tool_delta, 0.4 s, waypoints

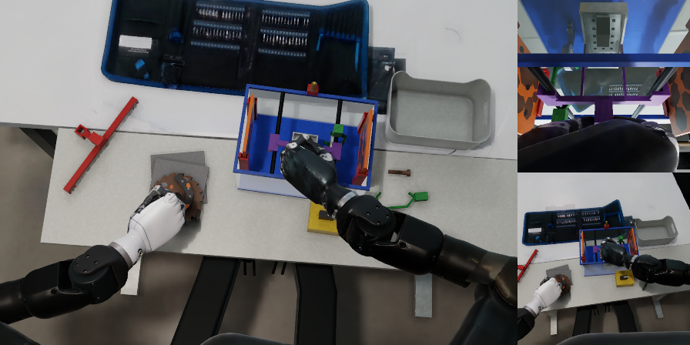R 84 1102 341, 9 70 71, -99 0 13, 17, tips -33 90 167, -36 132 177, -33 94 115, -52 95 112, -70 99 108. L -189 1182 255, -19 71 67, 96 0 27, 31, tips 3 90 164, 5 143 177, 14 99 111, 32 102 111, 50 107 111. Camera 1279, 0 97 25, 100 0 0

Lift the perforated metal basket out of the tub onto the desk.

R502499502500501500483i500500500 L488523476487500514507t500500500
